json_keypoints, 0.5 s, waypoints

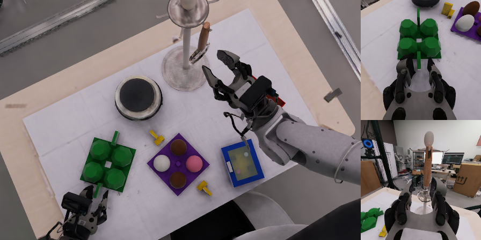R 427 -163 308, 90 31 30, 31 -95 2, 44. L 312 234 23, 61 -61 -50, -71 -71 0, 31. Camera 230 20 1024, 16 -8 -98, -46 -89 0
{"right": {"points": [318.7, -200.2, 272.1, 417.0, -133.2, 307.4, 437.1, -193.8, 308.8]}, "left": {"points": [238.9, 308.1, 83.5, 293.8, 216.5, 23.2, 330.0, 252.4, 23.0]}}

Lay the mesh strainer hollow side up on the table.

{"right": {"points": [331.2, -212.0, 272.0, 424.1, -148.9, 325.3, 443.2, -210.9, 325.9]}, "left": {"points": [226.7, 318.6, 98.0, 279.1, 227.4, 34.2, 317.3, 265.5, 33.9]}}
